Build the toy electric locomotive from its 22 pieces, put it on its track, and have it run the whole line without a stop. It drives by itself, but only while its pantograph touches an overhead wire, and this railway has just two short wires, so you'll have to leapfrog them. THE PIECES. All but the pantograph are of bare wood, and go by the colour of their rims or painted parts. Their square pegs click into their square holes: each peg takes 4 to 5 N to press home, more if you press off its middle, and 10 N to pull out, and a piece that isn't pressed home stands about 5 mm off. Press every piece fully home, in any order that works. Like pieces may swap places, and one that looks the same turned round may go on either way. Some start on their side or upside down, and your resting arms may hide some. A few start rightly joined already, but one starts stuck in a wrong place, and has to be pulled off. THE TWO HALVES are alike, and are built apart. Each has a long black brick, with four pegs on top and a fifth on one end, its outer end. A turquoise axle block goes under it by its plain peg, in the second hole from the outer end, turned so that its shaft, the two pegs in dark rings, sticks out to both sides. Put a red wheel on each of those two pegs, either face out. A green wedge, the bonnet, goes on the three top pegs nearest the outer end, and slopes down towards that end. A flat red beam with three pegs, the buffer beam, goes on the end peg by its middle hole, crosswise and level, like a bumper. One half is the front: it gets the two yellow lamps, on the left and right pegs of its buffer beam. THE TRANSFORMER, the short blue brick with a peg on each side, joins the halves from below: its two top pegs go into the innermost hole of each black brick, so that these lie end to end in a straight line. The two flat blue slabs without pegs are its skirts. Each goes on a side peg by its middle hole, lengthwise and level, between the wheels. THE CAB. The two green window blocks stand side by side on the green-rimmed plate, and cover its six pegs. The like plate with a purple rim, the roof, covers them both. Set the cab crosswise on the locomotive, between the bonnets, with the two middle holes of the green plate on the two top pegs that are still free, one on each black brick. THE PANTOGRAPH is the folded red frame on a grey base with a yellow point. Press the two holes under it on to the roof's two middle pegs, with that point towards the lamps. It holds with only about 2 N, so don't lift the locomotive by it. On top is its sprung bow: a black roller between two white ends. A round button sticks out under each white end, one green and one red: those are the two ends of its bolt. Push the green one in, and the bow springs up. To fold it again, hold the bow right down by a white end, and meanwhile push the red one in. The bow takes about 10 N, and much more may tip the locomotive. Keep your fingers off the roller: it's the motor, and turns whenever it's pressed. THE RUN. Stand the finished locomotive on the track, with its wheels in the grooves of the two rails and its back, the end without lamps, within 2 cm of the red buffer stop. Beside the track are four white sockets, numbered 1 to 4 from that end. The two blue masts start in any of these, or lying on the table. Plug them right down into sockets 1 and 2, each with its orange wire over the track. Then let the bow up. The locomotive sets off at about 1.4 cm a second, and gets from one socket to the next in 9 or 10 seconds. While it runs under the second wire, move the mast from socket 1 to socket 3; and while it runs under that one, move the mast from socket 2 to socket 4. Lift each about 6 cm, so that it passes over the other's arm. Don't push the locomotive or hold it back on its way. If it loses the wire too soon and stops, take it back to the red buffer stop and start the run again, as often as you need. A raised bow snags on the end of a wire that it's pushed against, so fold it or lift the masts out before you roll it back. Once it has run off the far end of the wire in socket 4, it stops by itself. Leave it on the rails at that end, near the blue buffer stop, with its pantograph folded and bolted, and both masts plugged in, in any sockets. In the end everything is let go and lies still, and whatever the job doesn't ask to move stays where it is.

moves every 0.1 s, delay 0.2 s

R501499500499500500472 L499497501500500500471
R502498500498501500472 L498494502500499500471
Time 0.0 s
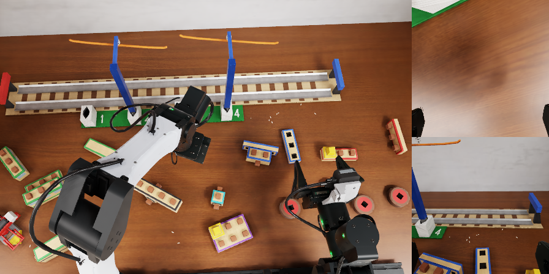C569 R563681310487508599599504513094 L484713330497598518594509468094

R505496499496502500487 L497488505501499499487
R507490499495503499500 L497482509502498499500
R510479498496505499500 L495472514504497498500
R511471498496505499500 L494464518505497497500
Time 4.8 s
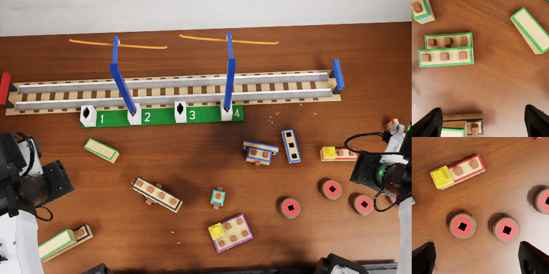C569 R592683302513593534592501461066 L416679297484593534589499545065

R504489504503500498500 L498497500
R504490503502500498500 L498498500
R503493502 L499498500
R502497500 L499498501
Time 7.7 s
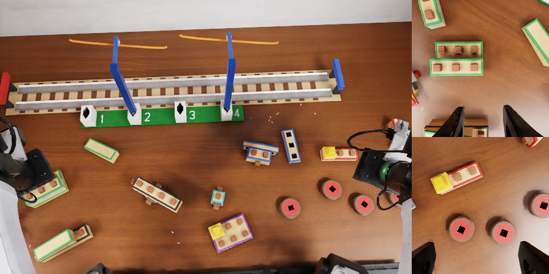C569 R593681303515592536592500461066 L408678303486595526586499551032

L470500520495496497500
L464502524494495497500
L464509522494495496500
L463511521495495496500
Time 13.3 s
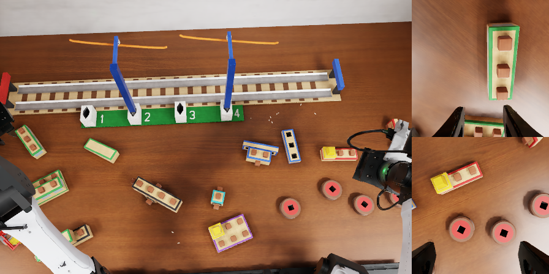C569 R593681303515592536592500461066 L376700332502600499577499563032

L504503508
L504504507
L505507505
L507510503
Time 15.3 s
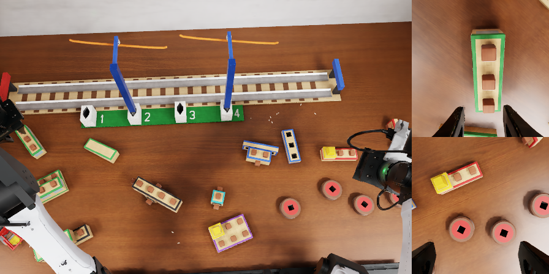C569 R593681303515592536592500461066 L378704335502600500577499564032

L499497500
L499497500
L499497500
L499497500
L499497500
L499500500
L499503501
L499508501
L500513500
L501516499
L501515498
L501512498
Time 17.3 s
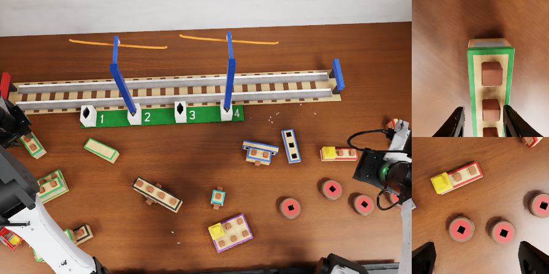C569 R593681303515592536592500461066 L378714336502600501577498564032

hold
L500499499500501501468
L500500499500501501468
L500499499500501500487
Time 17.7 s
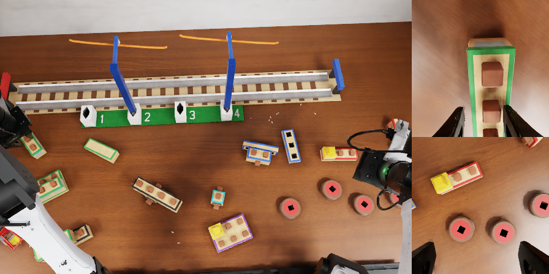C569 R593681303515592536592500461066 L378714336502600501577498564023

L500499499500501500487
L500499499500501500487
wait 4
L500496499
L500493500501500501490
L500486500
L500480500503500502490
L499469501502500502490
L498460502502499501490
L495455505504496503490
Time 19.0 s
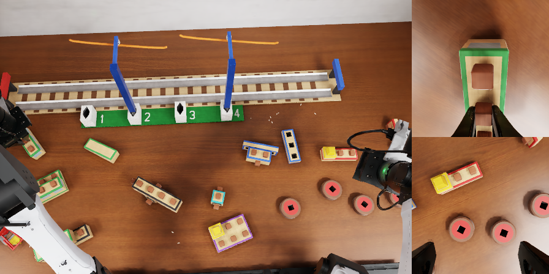C569 R593681303515592536592500461066 L379714335502600499577498564014

L493459508506492504490
L497464500504487503490
L498462498504482503490
L498456496505477504490
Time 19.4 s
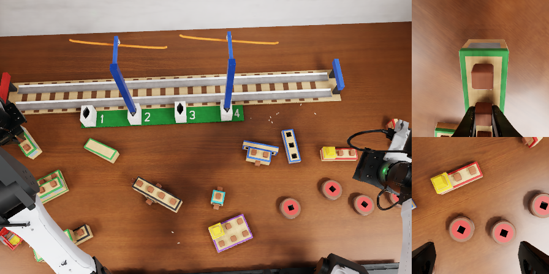C569 R593681303515592536592500461066 L380706333504600497575499566014

L498452495506474505490
L498450493507471506490
L498451491506470506490
L499454487505469505490
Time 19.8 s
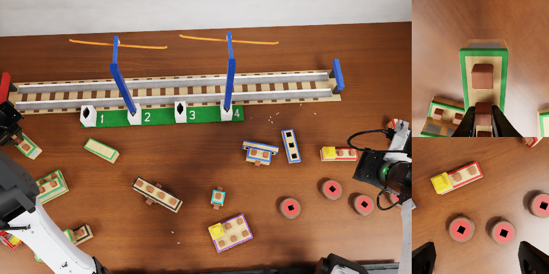C569 R593681303515592536592500461066 L382699330505600496562500579014

L499458485504468504490
L499465485504468504490
L499470484504468504490
L501480483503468503490
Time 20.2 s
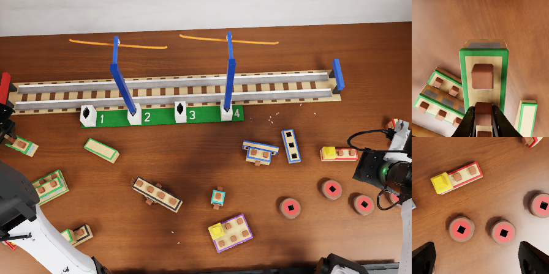C569 R593681303515592536592500461066 L383689326503600498539501592014

L503488481502468502490
L504496481502468502490
L504500481502469502490
L504502480502469502490
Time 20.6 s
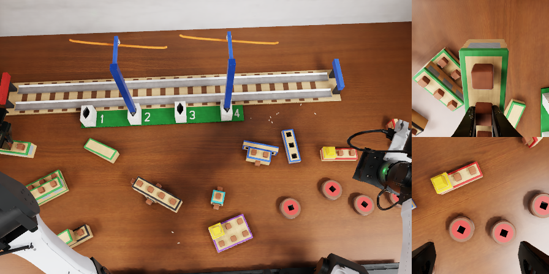C569 R593681303515592536592500461066 L385686321502600498511501599014

L505503480502469502490
L506503480502469502490
L506503480502470502490
L505503483502473502490
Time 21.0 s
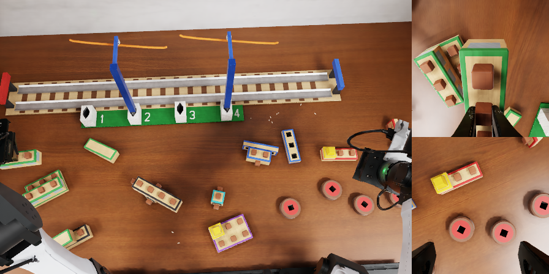C569 R593681303515592536592500461066 L388690315502600499484502599014

L503503484502476502490
L501504489502481502490
L499504492502486502490
L498504495502490502490
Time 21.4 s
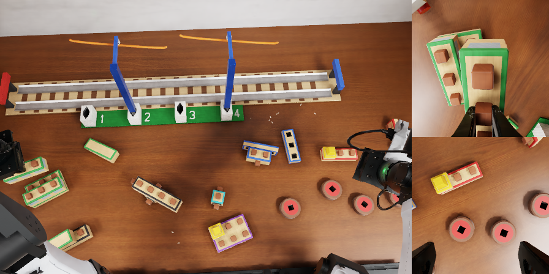C569 R593681303515592536592500461066 L391694310502600499462502593014

L498502496502492502490
L497498497502493502490
L496497498502495502490
L495498499502496502490
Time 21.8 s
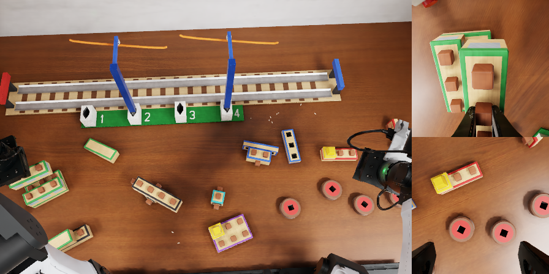C569 R593681303515592536592500461066 L391698309502600499456502590014

L495500498502496502490
L496500498502496502490
L496498498502496502490
L496495498502496502490
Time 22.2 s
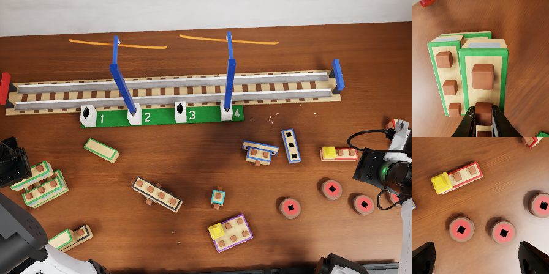C569 R593681303515592536592500461066 L391700308502600499455502589014

L496493499502497502490
L495492499502497502490
L495492499502497502490
L495492499502497502490
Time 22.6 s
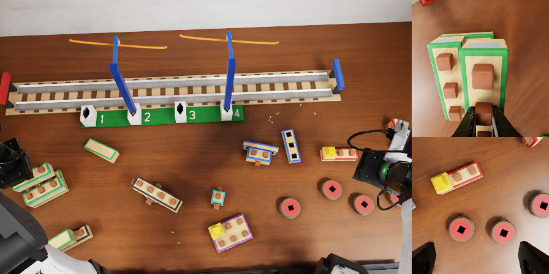C569 R593681303515592536592500461066 L392701308502600499454502589014

L495492499502497502490
L495492499502497502490
L496493500502497502490
L497494501501498502490
L498497501
L498498501
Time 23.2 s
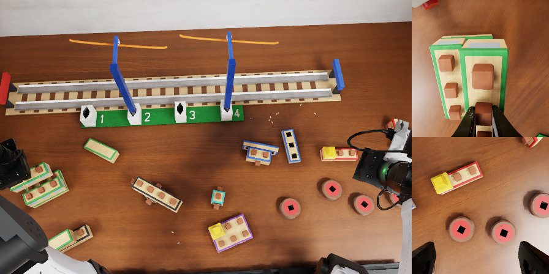C569 R593681303515592536592500461066 L391700308501600500453500588014

L498498501
L498498501
L498498501
L498498501
L499498501
L498498501
L498498501
L498498501
L498498501
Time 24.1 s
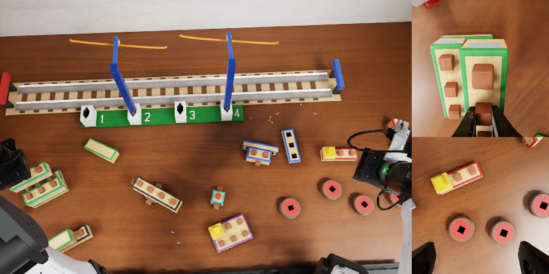C569 R593681303515592536592500461066 L391700308501600500452500588014

R501497501 L498498501
R501494501 L499498501
R501487502 L499498501
R502481504 L499498501
R502474505 L499498502
R502471504 L499498502
R500469509502499500500 L499498502
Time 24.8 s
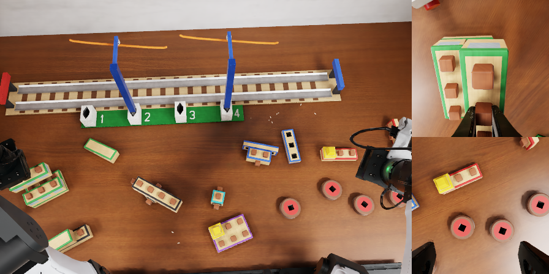C569 R593676303515592536592500461066 L390700308500600500452500588014

R498470514503497500500 L499498502
R494475524504493500500 L499498502
R488480533505490501500 L499498502
R486486531504489502500 L499498502
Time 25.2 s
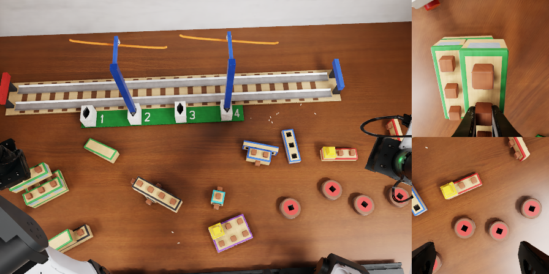C569 R594665305516591539592500462066 L390700308500600500452500588014

R483488534505488502500 L499498502
R480488538507486502500
R476488542508485502500
R481492530505488502500
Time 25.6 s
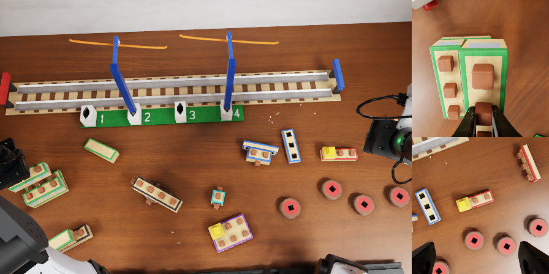C569 R590660315511589545596502471066 L390699308500600500452500588014

R479493529505488502500
R476492533507487502500
R471492539508485503500
R476495529505488503500
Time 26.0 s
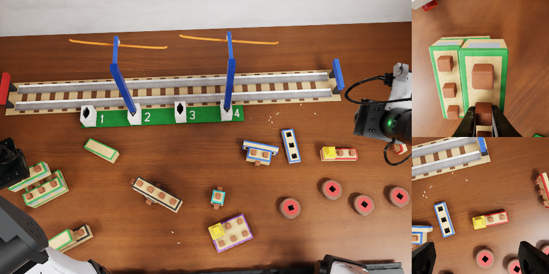C569 R585658325505585552598504483066 L390699308500600500452499588014

R474496527504487503500
R470494530506486502500
R465493536507484503500
R472497526505487502500
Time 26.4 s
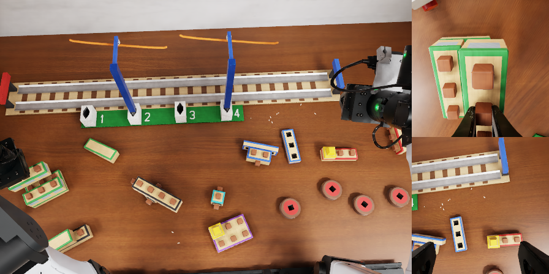C569 R578656335497582557600507495066 L390699308500600500452499588014

R471498525505488503500
R467496526506487503500
R461496530506485503500
R469499522504487502500
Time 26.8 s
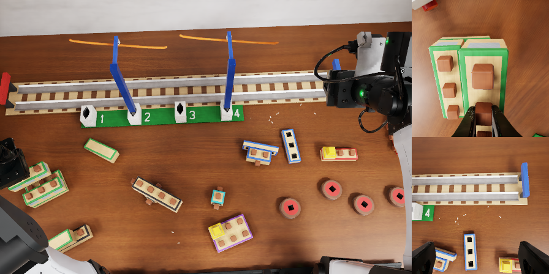C569 R570654344489577562599508508066 L390699308500600500452499588014

R468499520504487502500
R464496522506486503500
R457496526507484503500
R465499519504487503500
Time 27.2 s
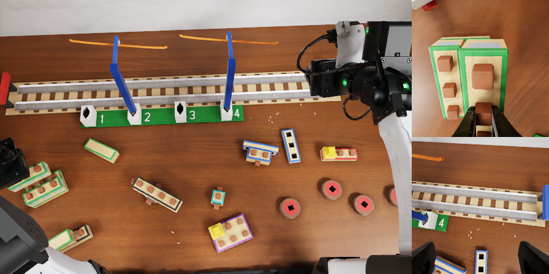C569 R560653351480573565598509520066 L390699308500600500452499588014

R464500516504488503500
R461498517505487503500
R454497519506485503500
R464500515504487502500
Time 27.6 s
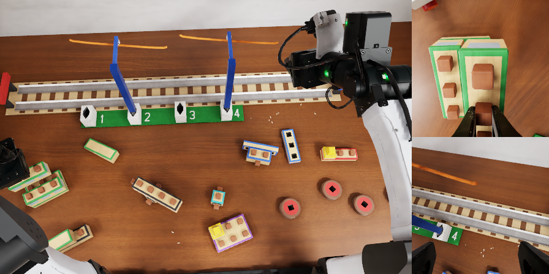C569 R550652358471569566594509532066 L390699308500600500452499588014

R463501513504487502500
R459499513505487503500
R451498514507485504500
R462500510504487503500
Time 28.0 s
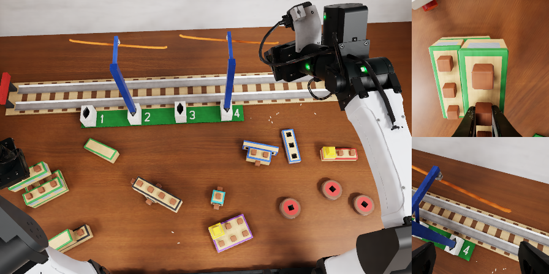C569 R539652363462564566590509543066 L390699308500600500452499588014

R462502507503487502500
R459500508505487503500
R450499508506485503500
R460502505504487502500
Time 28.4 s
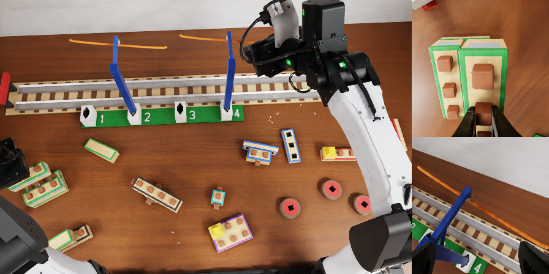C569 R527651366453559565584508554066 L390699308500600500452499588013

R460503504504487503500
R458502503505487503500
R450502502505485503500
R460503500503488502500
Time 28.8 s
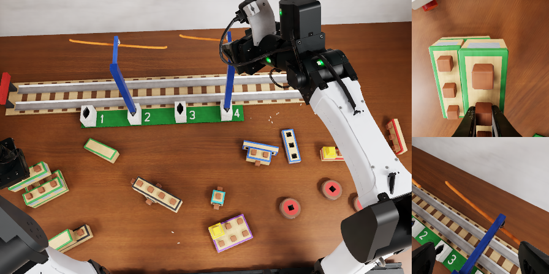C569 R515650368444554563577507563066 L390699308500600500452499588013

R460504499504488503500
R458502499505487503500
R451503496505485503500
R460506496503487502500
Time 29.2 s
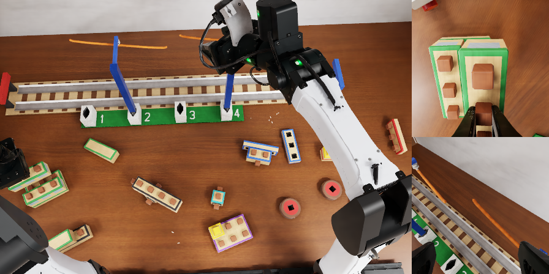C569 R502650368435549559569505572066 L390699308500600500452499588013

R460506495504488503500
R458503494505487503500
R451504491505485503500
R460507491503487502500
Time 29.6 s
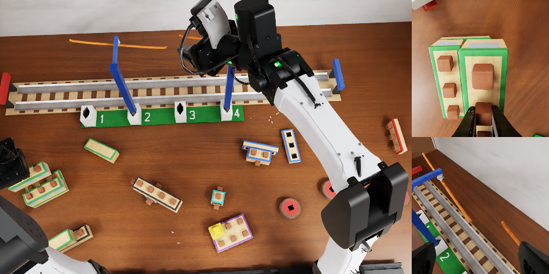C569 R490650368428544554561503579066 L390699308500600500452499588013

R462507490503488503500
R460505489504488503500
R453505486505486504500
R461507487504488502500
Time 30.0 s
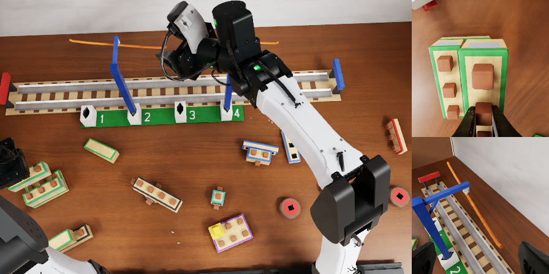C569 R478650365421539547551501586066 L390699308500600500452499588013

R463509486503488502500
R461507485504487503500
R455506482505486504500
R463508483504488502500
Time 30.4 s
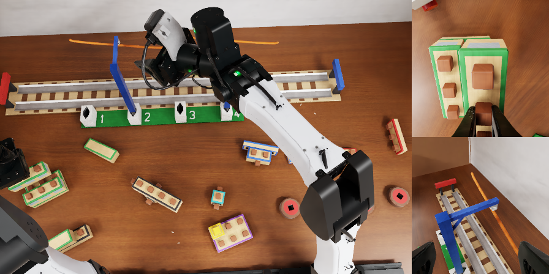C569 R467650361415534540542498591066 L390699308500600500452499588013

R464510481503488502500
R463508481505487503500
R458508477505486504500
R466510480503488502500
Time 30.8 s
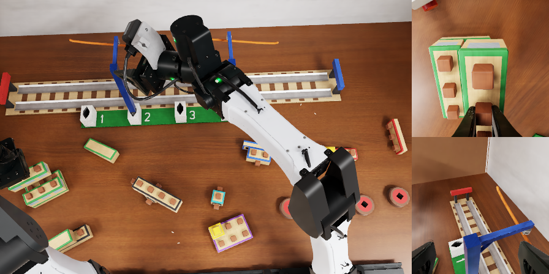C569 R455650356410529532532494595066 L390699308500600500452499588013

R466511477503488502500
R466509477504488503500
R461509473505486504500
R468511477504488503500
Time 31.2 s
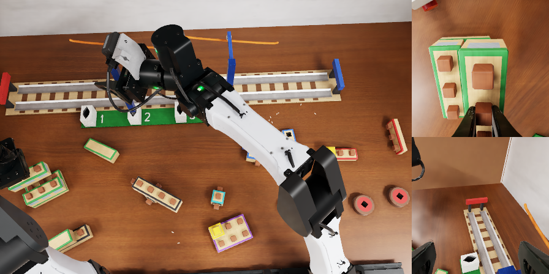C569 R445651350406524524522491597066 L390699308500600500452499588013

R469513475503488502500
R468513473504488503500
R464512468505487504500
R470513473503489502500
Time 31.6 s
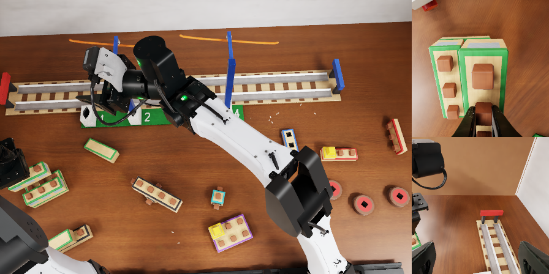C569 R435651343403519514512487598066 L390699308500600500452499588013

R472514472503488502500
R472513472504488503500
R468513466505487504500
R474514471503489502500
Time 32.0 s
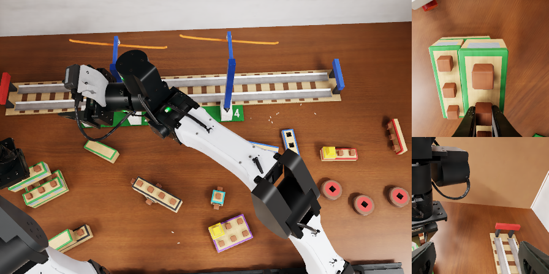C569 R426653334401515505502483598066 L390699308500600500452499588013

R475521471502489501500
R476525473502490501500
R478526476502491500500
R480537477500491498500
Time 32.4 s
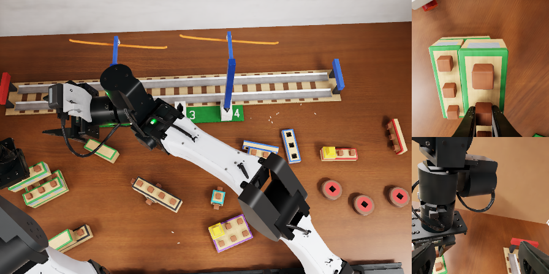C569 R418654325401511496493479597066 L390699308500600501452499588013

R482543480499492497500
R485545485498493496500
R490552489496495493500
R493555491495496493500
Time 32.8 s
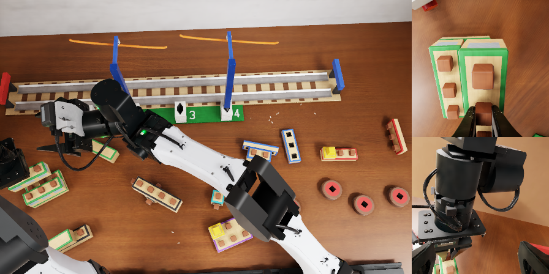C569 R413663319401512489486479597066 L390699308500600501452499588013

R495557493495497492500
R497552493495497492500
R499560491494497491500
R500566490493497489500
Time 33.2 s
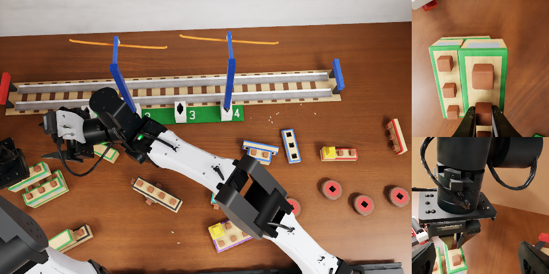C569 R411672319402516487484482597066 L390699308500600501452499588013

R501572490492497488500
R501563490493497490500
R503563488493497490500
R505561488493497490500
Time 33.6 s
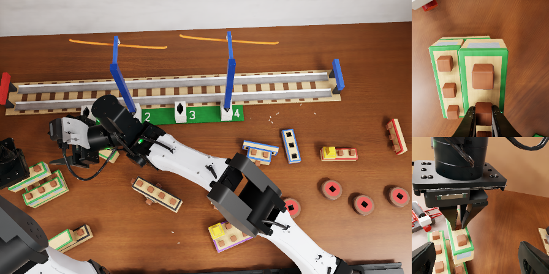C569 R411684319403522486483487598066 L390699308500600501452499588013

R505560487493497490500
R504552488494497492500
R505549488495497492500
R505545488495497493500
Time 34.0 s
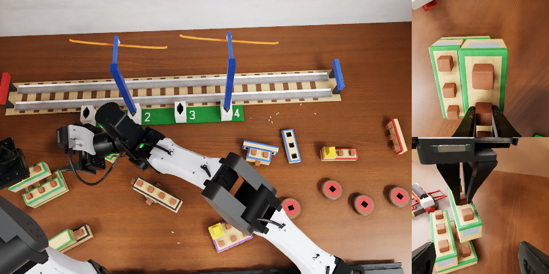C569 R412695318405527485483493598066 L390699308500600501452499588013

R505543488495497493500
R505543488495497493500
R505542488495497493500
R505538488496497494500
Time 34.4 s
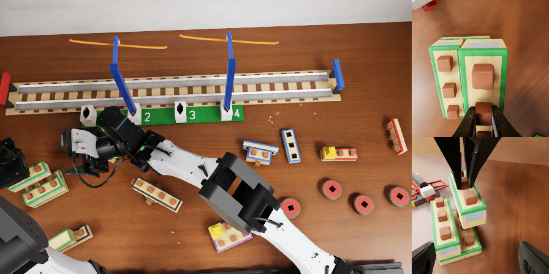C569 R413700318406530485482495598066 L390699308500600501452499588013

R505537488496497494500
R505537488496497494500
R505539487495497494500
R506539487495497494500
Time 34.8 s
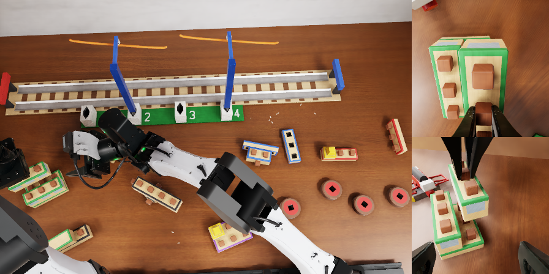C569 R413703317406531484482497598066 L390699308500600501452499588013

R505536488496497494500
R504532488496497495500
R504529488496497495500
R504528489497497496500
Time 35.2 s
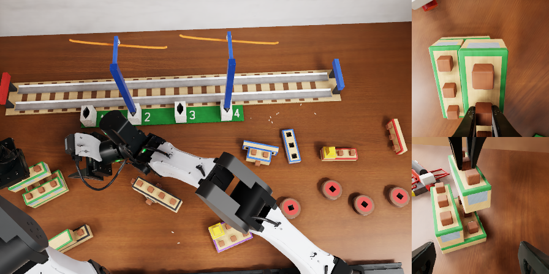C569 R414706317407532484482498598066 L390699308500600501452499588013

R504528489497497496500
R504528488497497496500
R504528488497497496500
R504528489497497496500
R503527489497497496500
R503526489497497496500
R503526489497497496500
